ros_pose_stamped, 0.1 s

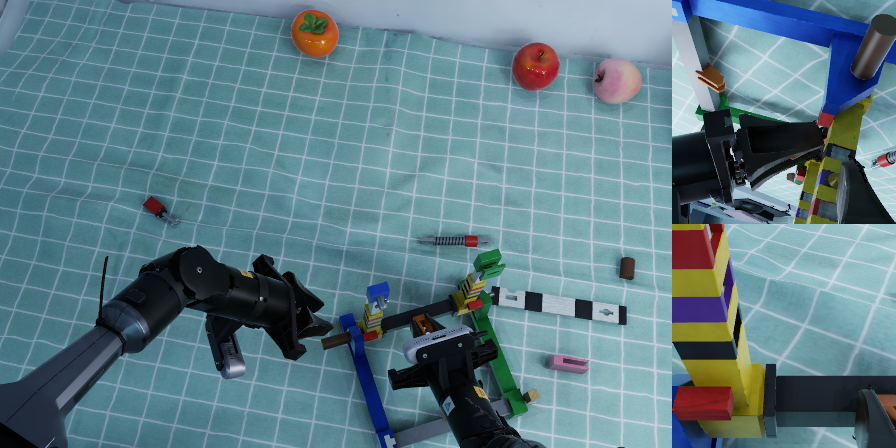R 290 -73 72, 79 38 -48, 44 -90 0, 16. L 259 69 142, 13 -65 -75, 85 46 -26, 29. Camera -5 3 1022, 41 6 -91, 15 -99 0
right_pose: {position: {x: 0.2895, y: -0.0731, z: 0.0717}, orientation: {x: -0.838, y: -0.192, z: -0.498, w: 0.116}}
right_gripper: {position: 0.0159}
left_pose: {position: {x: 0.2594, y: 0.0690, z: 0.1422}, orientation: {x: 0.439, y: 0.826, z: -0.274, w: 0.222}}
left_gripper: {position: 0.0290}

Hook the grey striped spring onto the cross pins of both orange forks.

right_pose: {position: {x: 0.2895, y: -0.0730, z: 0.0717}, orientation: {x: -0.838, y: -0.192, z: -0.497, w: 0.115}}
right_gripper: {position: 0.0000}
left_pose: {position: {x: 0.2588, y: 0.0466, z: 0.1911}, orientation: {x: 0.447, y: 0.774, z: -0.267, w: 0.359}}
left_gripper: {position: 0.0285}
